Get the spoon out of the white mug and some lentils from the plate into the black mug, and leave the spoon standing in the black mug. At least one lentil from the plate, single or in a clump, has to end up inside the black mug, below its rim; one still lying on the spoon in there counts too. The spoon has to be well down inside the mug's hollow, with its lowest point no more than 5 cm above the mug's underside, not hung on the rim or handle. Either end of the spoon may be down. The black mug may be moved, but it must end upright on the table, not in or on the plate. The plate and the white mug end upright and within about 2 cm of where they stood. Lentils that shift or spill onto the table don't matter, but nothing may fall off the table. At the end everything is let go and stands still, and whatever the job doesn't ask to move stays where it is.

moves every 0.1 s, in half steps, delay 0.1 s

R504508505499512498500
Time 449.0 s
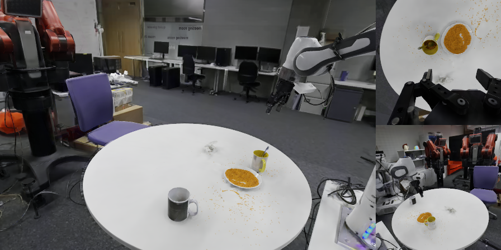C523 R601586488485598512423496436088e683497388

R508516511498522497500
R517534523495544496493
R523546535494560492493
R527556544494572492490
R527562550493578490495
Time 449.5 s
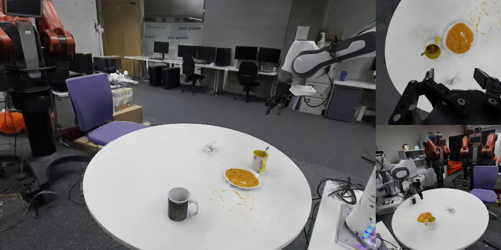C523 R604591490488599511411495454081e680496390

R525562551492582493490
R525558554492582493494
R524556557491582494490
R523554558491582494495
R523556558490582497491
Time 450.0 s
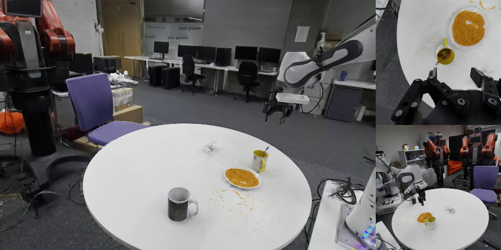C523 R609603496497600507400497503067e672496397

R521556559492584499495
R520558557490584500491
R517558554490584503495
R516558553489584505491
R517558554490584507500
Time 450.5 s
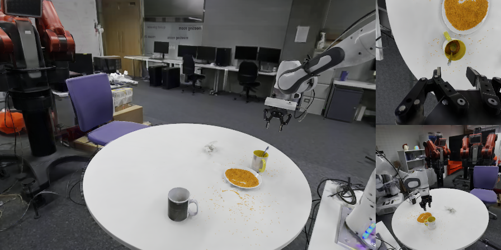C523 R615614504500600501415499552055e665497408

R519566556491582509491
R520574555491582509500
R512580543493562508500
R505582534495544504500
R498556524497526502500
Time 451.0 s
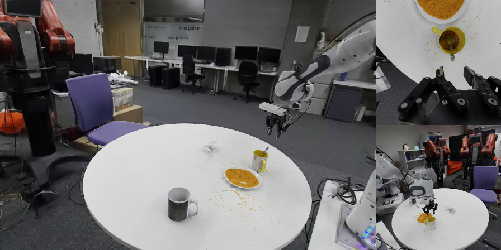C523 R619627511495600497447500585045e661500418

R494530519500516503500
R493506515501510502500
R495494514501506502500
R495492511
R495492511
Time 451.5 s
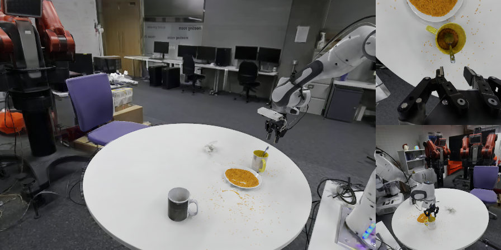C523 R619633513495600496453501588045e658502423

R498496507
R498498504
hold
hold
hold
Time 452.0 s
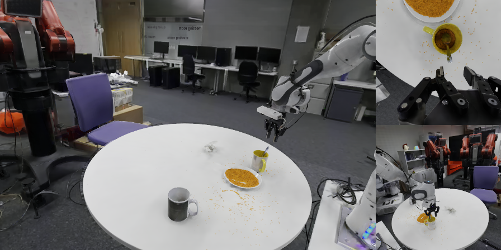C523 R619633514494600497455500589045e658503423

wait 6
R494518495500500500495
R489538491500498500495
R486554491500498500493
R482562493
R483560497
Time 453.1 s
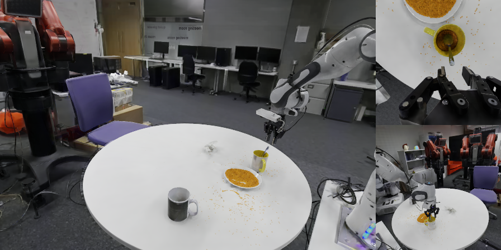C523 R618637513495600495455502589039e656504425

R487552499
R488546501504496502500
R490540503504496502500
R492526503507496502500
R494514505507496502500
